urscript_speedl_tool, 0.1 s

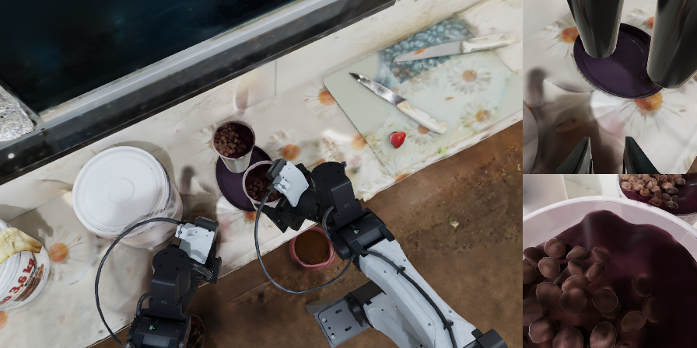R 19 819 233, -71 57 42, 53 3 85, 80. L -107 828 147, 25 58 78, 95 0 -30, 22. Camera 957, 0 95 31, 100 0 0

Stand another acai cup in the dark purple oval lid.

speedl(in_tool([-0.020, -0.020, 0.042, 0.05, 0.02, 0.00]), a=5) # right
rq_move(63) # right
speedl(in_tool([0.000, 0.000, 0.000, 0.00, 0.00, 0.00]), a=5) # left
rq_move(200) # left
